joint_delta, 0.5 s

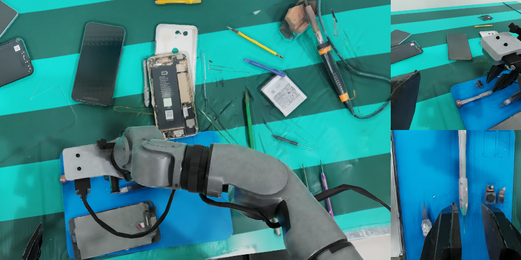R joints -81 8 65 35 33 57 31, 238 155 36, -2 44 -90, 100 2 -2, 19. L joints 16 19 74 -40 -23 47 -80, 167 273 180, 88 -40 -24, -40 -92 7, 80. Camera 148 17 859, 16 -2 -99, -14 -99 0

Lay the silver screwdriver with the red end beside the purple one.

R499508497496495500500501
